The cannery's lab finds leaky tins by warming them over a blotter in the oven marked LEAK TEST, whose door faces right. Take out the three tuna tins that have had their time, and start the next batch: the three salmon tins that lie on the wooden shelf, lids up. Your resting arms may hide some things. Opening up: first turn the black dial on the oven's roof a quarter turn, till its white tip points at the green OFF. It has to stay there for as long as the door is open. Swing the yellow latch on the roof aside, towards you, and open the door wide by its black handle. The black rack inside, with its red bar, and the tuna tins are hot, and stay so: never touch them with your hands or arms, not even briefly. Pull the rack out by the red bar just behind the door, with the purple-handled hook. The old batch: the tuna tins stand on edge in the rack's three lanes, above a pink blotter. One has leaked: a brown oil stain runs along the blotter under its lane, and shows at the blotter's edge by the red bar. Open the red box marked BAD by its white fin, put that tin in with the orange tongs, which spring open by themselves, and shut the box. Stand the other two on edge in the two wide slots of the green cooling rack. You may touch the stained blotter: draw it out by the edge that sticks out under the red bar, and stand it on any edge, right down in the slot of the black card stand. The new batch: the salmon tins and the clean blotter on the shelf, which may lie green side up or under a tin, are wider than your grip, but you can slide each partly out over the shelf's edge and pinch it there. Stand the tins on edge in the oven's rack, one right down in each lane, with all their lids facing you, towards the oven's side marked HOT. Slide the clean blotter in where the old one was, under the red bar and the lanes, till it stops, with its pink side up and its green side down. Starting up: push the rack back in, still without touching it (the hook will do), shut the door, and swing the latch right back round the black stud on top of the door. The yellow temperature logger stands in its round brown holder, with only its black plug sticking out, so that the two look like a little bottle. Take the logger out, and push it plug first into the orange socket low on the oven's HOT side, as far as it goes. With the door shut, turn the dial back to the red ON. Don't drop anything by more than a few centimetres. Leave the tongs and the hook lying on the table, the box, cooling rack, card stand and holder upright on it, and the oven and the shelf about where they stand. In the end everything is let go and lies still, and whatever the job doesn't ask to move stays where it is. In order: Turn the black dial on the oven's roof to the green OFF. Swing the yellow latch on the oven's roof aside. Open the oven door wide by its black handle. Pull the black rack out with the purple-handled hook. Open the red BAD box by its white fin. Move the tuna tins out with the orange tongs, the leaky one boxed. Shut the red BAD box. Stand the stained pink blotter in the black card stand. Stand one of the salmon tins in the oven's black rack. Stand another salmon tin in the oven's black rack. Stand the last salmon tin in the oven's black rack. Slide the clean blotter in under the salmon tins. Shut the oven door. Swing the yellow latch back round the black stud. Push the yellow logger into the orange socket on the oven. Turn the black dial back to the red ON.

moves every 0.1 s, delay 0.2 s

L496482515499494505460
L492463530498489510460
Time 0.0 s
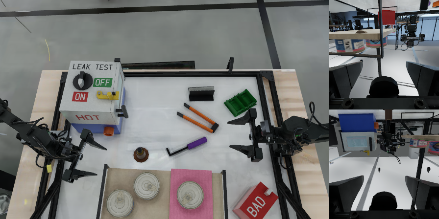C564 R554705329400497504496498400080 L448712305596504472528497596080

L489451537497486512462
L489452537497486512481
L489451536497486511493
L489452537497486512500
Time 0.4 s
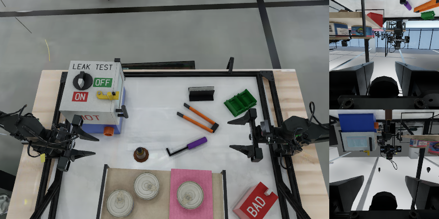C564 R554705329400497504496498400080 L445697319598518490510502599031

L489452536497487512500
L489451536497487511500
L493469520498492506500
L498488505
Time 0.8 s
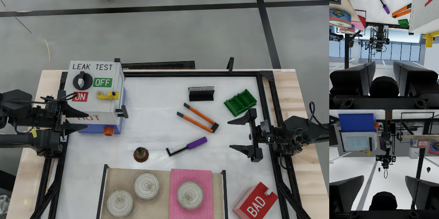C564 R554705329400497504496498400080 L440678333593535507490507599030

L500497500
L500497501
L500497499
L500498499
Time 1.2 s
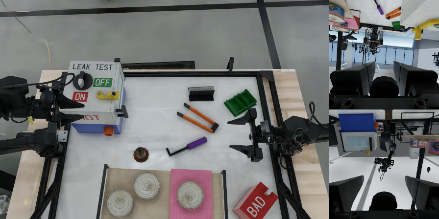C564 R554705329400497504496498400080 L440676335592537509487508599030

L500498500
L499497500
L499497499
L500497499
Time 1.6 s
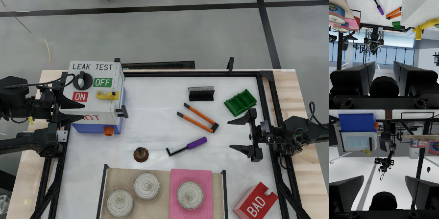C564 R554705329400497504496498400080 L440676335592537509487508599030

L500497500
L499497501
L500497500
L500497499
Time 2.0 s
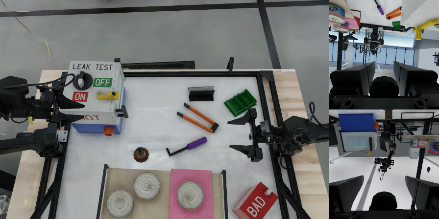C564 R554705329400497504496498400080 L440676335592537509487508599030

L500497499
L499497500
L499497500
L500497500
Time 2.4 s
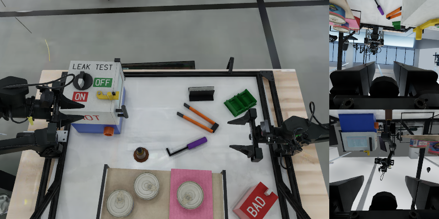C564 R554705329400497504496498400080 L440676335592537509487507599030

L500497499
L500497500
L499497500
L500497499
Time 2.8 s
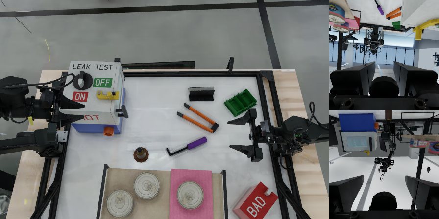C564 R554705329400497504496498400080 L440676335592537510487507599030

L500497500
L499497500
L500497500
L500497500
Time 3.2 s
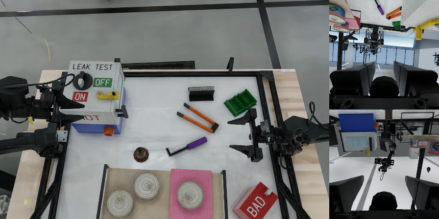C564 R554705329400497504496498400080 L440676335592537509487507599030

L499497499
L500497499
L500498503499498501500
L501501514494491505500
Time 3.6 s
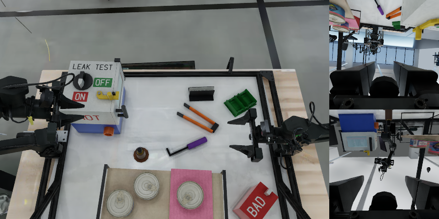C564 R554705329400497504496498400080 L440676335592537508488508599030

L502505527488483510500
L500509540482474515500
L496511548478467518500
L490514554475463519500
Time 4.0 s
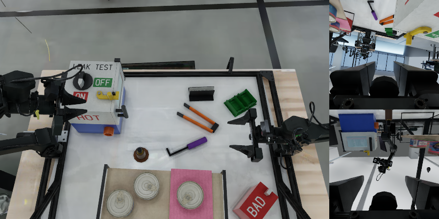C564 R554705329400497504496498400080 L440679344583552521466519592030

L483516555474460518500
L478517552475460517500
L475515546478462515500
L474512539482467513500
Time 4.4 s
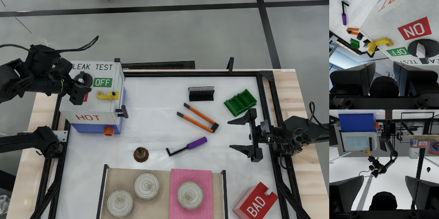C564 R554705329400497504496498400080 L435687366548582533418528550030

L478509529487475510500
L487505517492485506500
L495501507497493502500
L500498502
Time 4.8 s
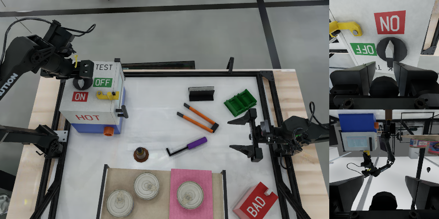C564 R554705329400497504496498400080 L426692379522593528403520511030

L501498500
L501498501
L501498501
L500498500
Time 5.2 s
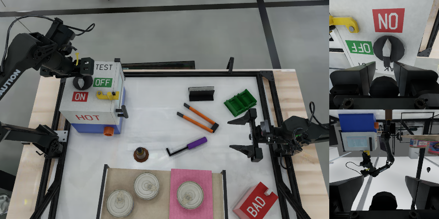C564 R554705329400497504496498400080 L426692379522594527402520510030

L500497500
L501498501
L501498501
L501498500
L501498501
L501498500
L500498500
L501498501
L501498501
L501498501
L501497501
L500498501
L500498500
L501498500
L501498500
L501498501
L501498501
L500498500
L500497501
L501498501
L501498501
L501498500
L500498501
L501498501
L500501501500500500500
L500503500499500501500
L500505500498500502500
L501504500
L500504501498500501500
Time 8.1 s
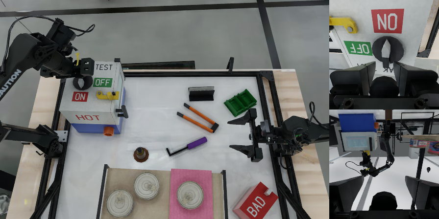C564 R554705329400497504496498400080 L426693379520594526402518509030

L500503501
L500502501499500501500
L501502500499501501500
L501502500499500501500
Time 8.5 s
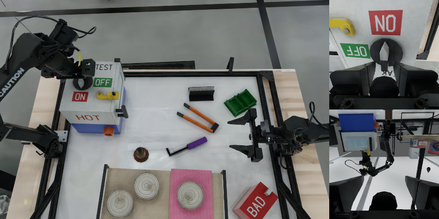C564 R554705329400497504496498400080 L426695379518595524402517508030

L500503500498500501500
L500503500
L500503501499500501500
L501503501498500501500
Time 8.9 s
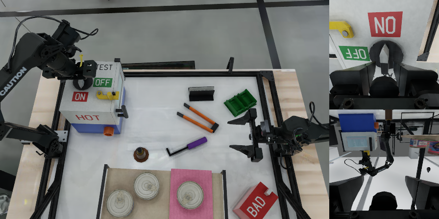C564 R554705329400497504496498400080 L425697379516596521401515508030

L500503501
L501502500499500500500
L501500500500500500480
L501499501500500500480
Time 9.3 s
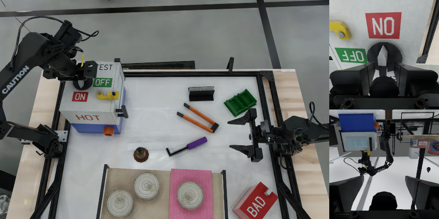C564 R554705329400497504496498400080 L425699379515597519401514508030

L501498501501500500488
L500498501501500500494
L500498501500500500494
L500498501500500500494
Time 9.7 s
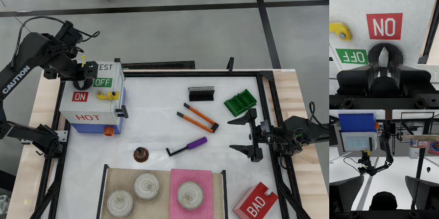C564 R554705329400497504496498400080 L426699378515597518401514508017

L500498501497478494490
L500498501494456489490
L500499501491444487504
L500498501491444487490
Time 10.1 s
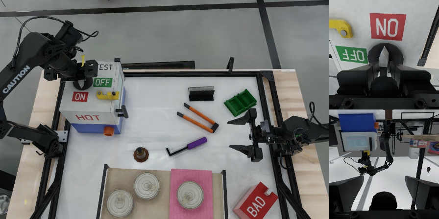C564 R554705329400497504496498400080 L426699379516597518404520480018

L500498501491444487493
L500498501492444488493
L500498501491445488492
L499498500491445487490
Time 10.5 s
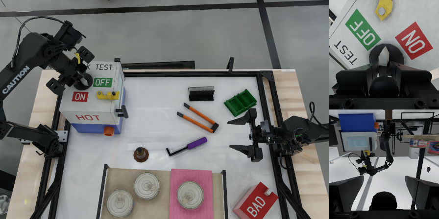C564 R554705329400497504496498400080 L426699379516597519450524417019

L500498501495467492514
L500499501499489497513
L500499500501500500509
hold
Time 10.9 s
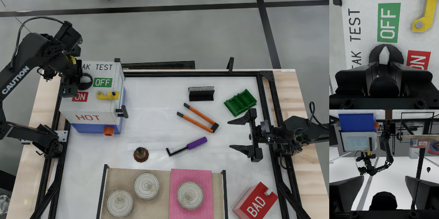C564 R554705329400497504496498400080 L425699379515597519498520402029

L500498501
L500498501
L501498501
L501498501
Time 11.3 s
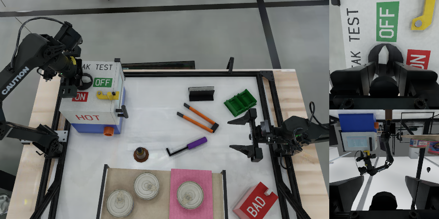C564 R554705329400497504496498400080 L425699379515597520499520402029

L501498501
L501498501
L501498501
L501498501
L501498501
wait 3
L501486499505502497500
L503472499510504494500
L514467492511503493500
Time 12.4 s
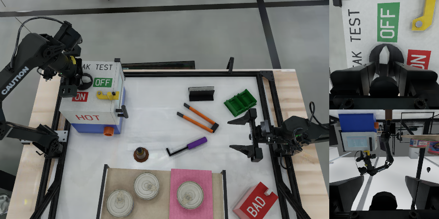C564 R554705329400497504496498400080 L426697379516596522499522403029

L524470485509501493500
L516483489505500496500
L504494497
hold
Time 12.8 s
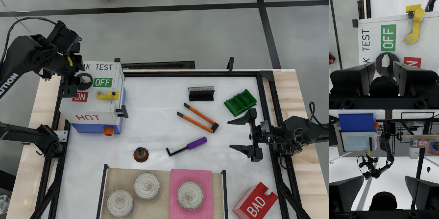C564 R554705329400497504496498400080 L433686376526591534499535406029

hold
hold
hold
L507501497500505500500
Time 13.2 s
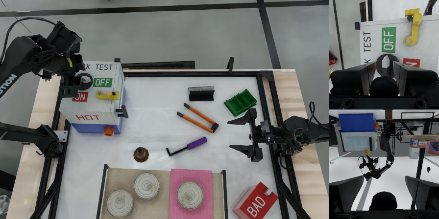C564 R554705329400497504496498400080 L432686376525591534498535407029

L524504489500517502500
L542507478501531504500
L551509469501539505500
L546509466501537504500
L531507474501525503500
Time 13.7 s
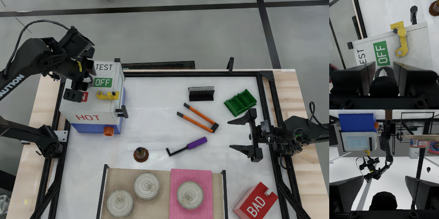C564 R554705329400497504496498400080 L446688368531592524463535414029

L513503488501511501500
L503500498
hold
hold
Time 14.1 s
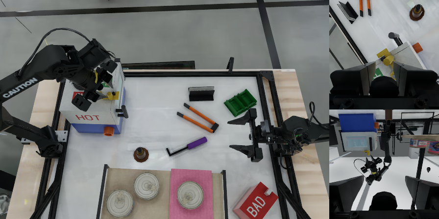C564 R554705329400497504496498400080 L454690361534592517444534424029

hold
L500506499
L500512500
L501515500
L501513500
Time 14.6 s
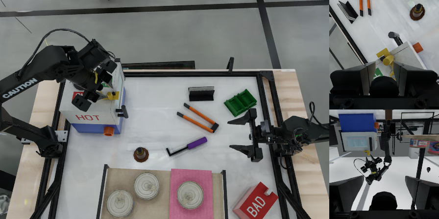C564 R554705329400497504496498400080 L454692361534592517444534424029

L498508495503507500500
L495505491505514502500
L493503489506518503500
L491501490507519503500
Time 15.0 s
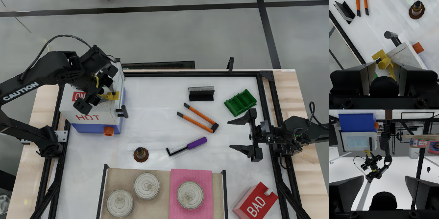C564 R554705329400497504496498400080 L453696359535592517438537431029

L489501490507519503500
L488501491507519504500
L488501493507518504500
L488501495507518504500
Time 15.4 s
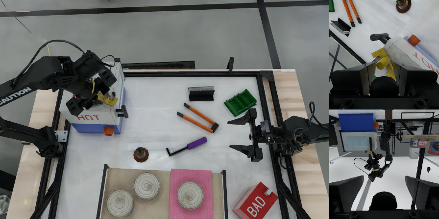C564 R554705329400497504496498400080 L449696355536592516421539454029

L487501496508518504500
L488501497507517504500
L492501499505511503500
L492501501505509503500
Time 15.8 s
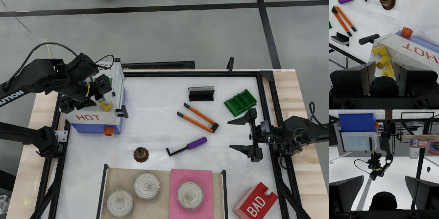C564 R554705329400497504496498400080 L445696354536592516410539479029

L491501500505510503500
L491501500505512503500
L494501501503507502500
L498501501
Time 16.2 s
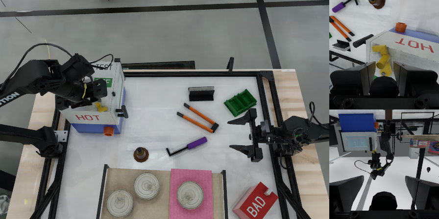C564 R554705329400497504496498400080 L441696354535592517407536495029

L500500500
L499486499
L499472500
L500479500
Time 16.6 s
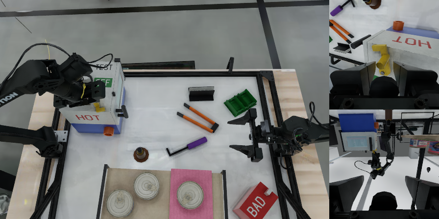C564 R554705329400497504496498400080 L441694354535592517407536497029

L500494500
hold
hold
hold
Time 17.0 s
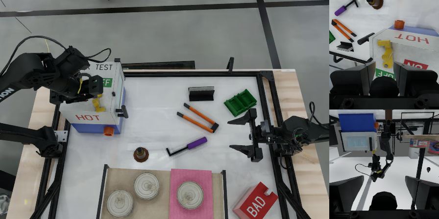C564 R554705329400497504496498400080 L441689354535592516407536497029

R486489495499506498460
R484488494498507497460
R475478490497512497465
R465478487497516493485
R460469484496519494495
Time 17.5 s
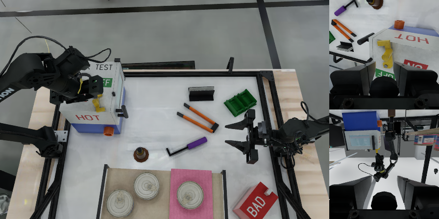C564 R548702326401503512488498401038 L441689354535592516407536497029

R460470485496519494500
R460471484496518493500
R460470485496519494500
R460471485497519493500
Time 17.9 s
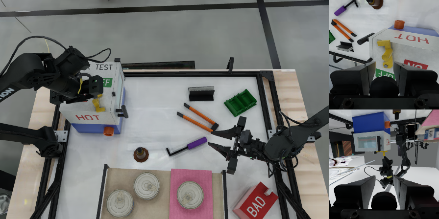C564 R532689319408513538461496408033 L441689354535592516407536497029

R460471484497519493500
R461470484496518493500
R477483490497511496500
R493495497499504499500
